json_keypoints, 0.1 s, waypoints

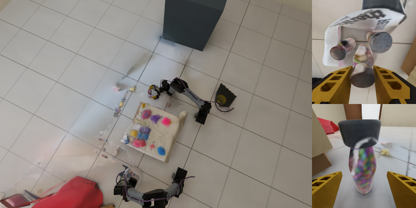R 527 -333 -159, 76 62 -19, 63 -77 -2, 92. L 336 472 -42, 2 0 -100, 3 -100 0, 39. Camera 292 104 1285, 10 -24 -97, -92 -40 1
{"right": {"points": [436.2, -407.4, -136.1, 491.8, -289.2, -157.7, 562.6, -375.9, -159.9]}, "left": {"points": [333.2, 472.1, 78.3, 336.6, 442.9, -41.7, 335.1, 501.4, -41.7]}}

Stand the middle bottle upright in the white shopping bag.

{"right": {"points": [435.8, -403.3, -141.0, 492.9, -285.5, -162.8, 562.9, -374.2, -165.2]}, "left": {"points": [331.4, 465.0, 68.5, 332.5, 453.1, -51.3, 331.7, 473.0, -51.6]}}
